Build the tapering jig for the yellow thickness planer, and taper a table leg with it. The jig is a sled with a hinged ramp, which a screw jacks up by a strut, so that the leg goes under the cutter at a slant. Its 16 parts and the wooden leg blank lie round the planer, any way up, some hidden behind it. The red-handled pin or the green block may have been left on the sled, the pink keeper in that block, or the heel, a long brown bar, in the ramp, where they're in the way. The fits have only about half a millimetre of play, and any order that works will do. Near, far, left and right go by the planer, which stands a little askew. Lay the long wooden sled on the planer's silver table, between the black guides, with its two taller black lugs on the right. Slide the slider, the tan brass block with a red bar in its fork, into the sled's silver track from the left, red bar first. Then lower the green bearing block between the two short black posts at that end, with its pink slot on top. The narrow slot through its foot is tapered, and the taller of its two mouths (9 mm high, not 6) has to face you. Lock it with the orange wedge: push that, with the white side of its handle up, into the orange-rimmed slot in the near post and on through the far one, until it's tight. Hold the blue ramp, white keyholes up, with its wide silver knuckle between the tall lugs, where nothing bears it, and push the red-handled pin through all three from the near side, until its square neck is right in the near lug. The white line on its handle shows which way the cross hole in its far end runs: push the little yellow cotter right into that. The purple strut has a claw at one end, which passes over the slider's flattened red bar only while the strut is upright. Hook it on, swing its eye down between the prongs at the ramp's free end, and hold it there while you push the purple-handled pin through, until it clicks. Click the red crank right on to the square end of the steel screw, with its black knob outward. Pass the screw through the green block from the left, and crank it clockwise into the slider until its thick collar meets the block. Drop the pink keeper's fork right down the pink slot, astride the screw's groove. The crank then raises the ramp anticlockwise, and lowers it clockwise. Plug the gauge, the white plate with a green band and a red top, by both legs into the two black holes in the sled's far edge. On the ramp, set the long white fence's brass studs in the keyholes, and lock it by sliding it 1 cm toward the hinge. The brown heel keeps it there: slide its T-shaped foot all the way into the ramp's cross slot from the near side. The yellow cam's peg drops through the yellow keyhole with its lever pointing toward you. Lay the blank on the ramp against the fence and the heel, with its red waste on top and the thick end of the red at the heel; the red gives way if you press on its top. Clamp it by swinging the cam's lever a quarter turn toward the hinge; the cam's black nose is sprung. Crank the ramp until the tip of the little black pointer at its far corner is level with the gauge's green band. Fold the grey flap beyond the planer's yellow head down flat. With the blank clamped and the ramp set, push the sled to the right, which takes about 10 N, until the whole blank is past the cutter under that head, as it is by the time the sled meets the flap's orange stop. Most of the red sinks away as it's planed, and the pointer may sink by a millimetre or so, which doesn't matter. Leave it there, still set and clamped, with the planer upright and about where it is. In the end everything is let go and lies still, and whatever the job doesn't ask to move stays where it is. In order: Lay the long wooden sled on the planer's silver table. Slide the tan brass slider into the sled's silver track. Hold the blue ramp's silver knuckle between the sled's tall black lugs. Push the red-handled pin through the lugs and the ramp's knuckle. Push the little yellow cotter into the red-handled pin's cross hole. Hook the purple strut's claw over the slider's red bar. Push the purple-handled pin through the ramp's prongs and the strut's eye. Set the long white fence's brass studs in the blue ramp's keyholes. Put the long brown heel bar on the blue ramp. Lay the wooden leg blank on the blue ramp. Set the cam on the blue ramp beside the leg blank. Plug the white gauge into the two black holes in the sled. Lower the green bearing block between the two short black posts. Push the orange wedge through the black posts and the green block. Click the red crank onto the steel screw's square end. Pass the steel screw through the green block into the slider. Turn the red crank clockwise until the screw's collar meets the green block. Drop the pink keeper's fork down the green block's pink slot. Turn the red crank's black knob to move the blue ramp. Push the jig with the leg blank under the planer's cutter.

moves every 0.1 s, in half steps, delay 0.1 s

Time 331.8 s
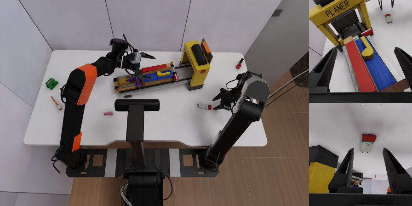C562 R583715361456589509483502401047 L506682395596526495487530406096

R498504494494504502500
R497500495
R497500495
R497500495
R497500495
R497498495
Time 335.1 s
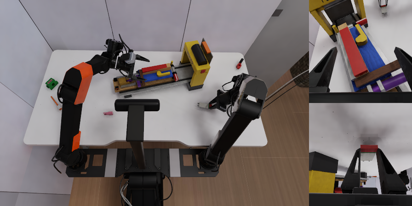C562 R579717362453588509484501401025 L496687394594533493487517402096

R512460524523484494490 L431512502480494509500
R508460521521484495490 L431514502480492507500
R505460521520484493490 L428520499477494506500
R503462522521484492490 L428520499477494506500
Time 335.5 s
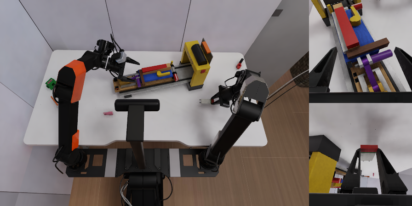C562 R581710366455588515496515401025 L483690393592538490488502401096

R502462520521482492490 L430522500478492503500
R501460519521480492490 L429530496475492503500
R498460518520482493490 L431532495474492501500
R495460518520482493490 L431532492474490498500
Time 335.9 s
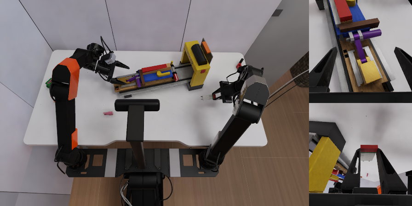C562 R581705370457588521510527404025 L470694391592537488492487401096

R494458516521480492490 L430534490477488494500
R494460516519482492490 L433534488477488494500
R491454518522478490490 L458522495483492497500
R487450519525472487490 L484512501492496499500
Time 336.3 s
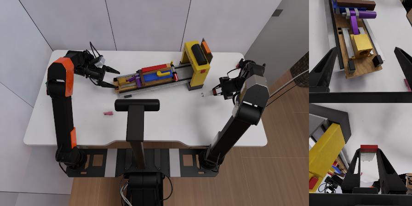C562 R580698373459587525526538411025 L459699389594533489497475403096

R482446520527472486490 L497504502
R479446519527472486490
R475446517526470484490
R471448515524470486490
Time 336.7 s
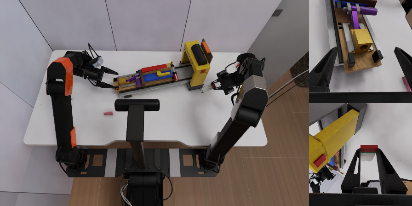C562 R576690377461586531547548426025 L458699389594532489497474403096

R467450516524470486490
R466450514524470486490
R461452515524468486490
R459454514526470484490
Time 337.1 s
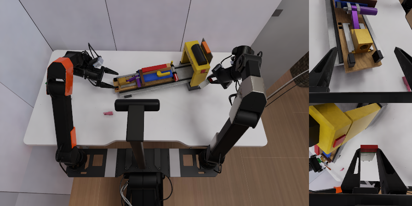C562 R570682380462585536567552447025 L458699389594532489497474403096

R454456515525470483490
R450454515525470483490
R445458519526470484490
R442462518523470484490
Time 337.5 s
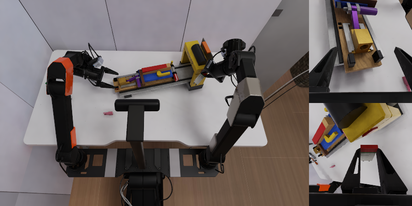C562 R560675384464584541582550471025 L458699389594532489497474403096

R437466522523470484490
R432468525526470484490
R457482515516482491490
R454484515513486491490
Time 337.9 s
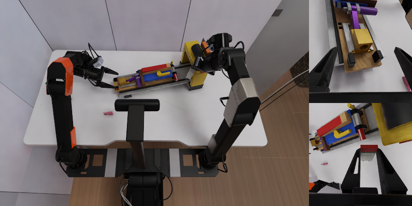C562 R548670387463581546590544494025 L458699389594532489497474403096

R444482522520484486490
R442482518518482490490
R445488519516486491490
R438490523519486489490
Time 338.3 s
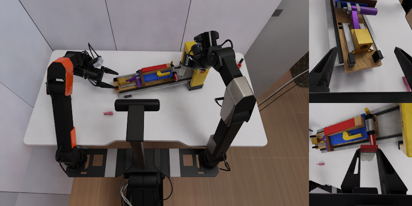C562 R540668391467579552593536506025 L458699389594532489497474403096

R427490524521482488490
R428492523519486489490
R426496523518490490490
R423498522518490490490
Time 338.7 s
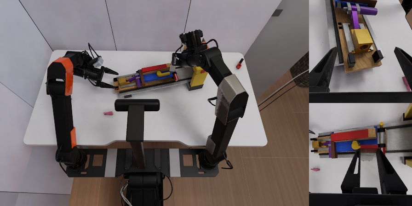C562 R526667396468574559595525519025 L458699389594532489497474403096

R445500516513494494490
R447502515514496495490
R438502516515496494490
R423504515517494493490
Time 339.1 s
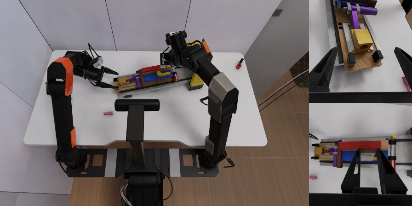C562 R514667400470569566595518525025 L458699389594532489497474403096

R444508510511496495490
R445510509512498496490
R436508510517502496490
R422510508517500496490
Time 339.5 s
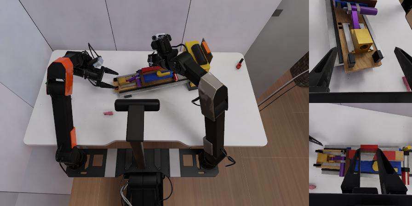C562 R503668402473563573596511526025 L458699389594532489497474403096

R442514504509498496490
R447516505512502496490
R439516503517504496490
R430518498515502497490
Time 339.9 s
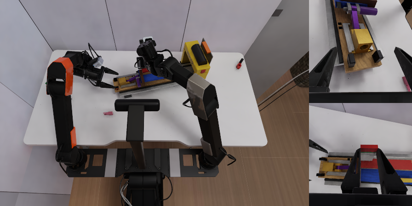C562 R491670403476555580596506526025 L459699389594532489497474403096

R433536495512502496490
R440542498513504498490
R447542493512504496490
R461534493508504497490
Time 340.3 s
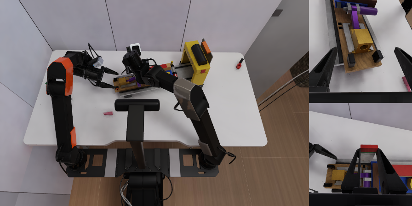C562 R479677403479548585597501523025 L459699389594532489497474403096

R483532497
R498530501
R507524503
R507516503
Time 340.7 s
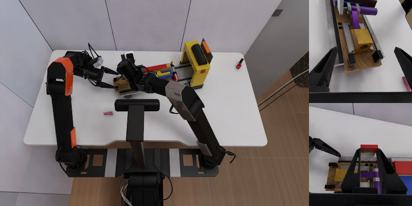C562 R476684402480548586597500523025 L459699389594532489497474403096

R505504504
R507500503
R508500501
R510506500
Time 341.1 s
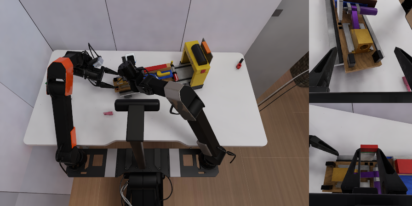C562 R477687402480548586597500523025 L459699389594532489497474403096

R509504499
R509502499
R507498500
R507492503
